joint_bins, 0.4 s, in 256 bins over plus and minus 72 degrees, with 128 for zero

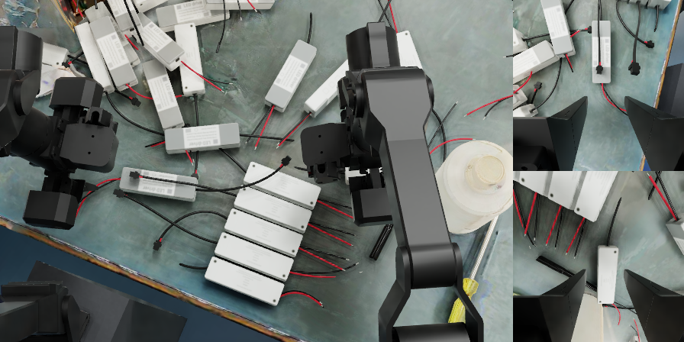R joints 26 118 96 -71 2 -91, 347 -69 69, -2 -5 -100, 89 45 -4, 44. L joints 24 81 52 -66 19 101, 208 259 72, 6 -33 -94, -97 -23 2, 45. Camera 83 -21 997, 21 9 -97, 37 -93 0

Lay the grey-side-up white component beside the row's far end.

132 137 129 131 133 133 135 116 132 117 148 129 116 135
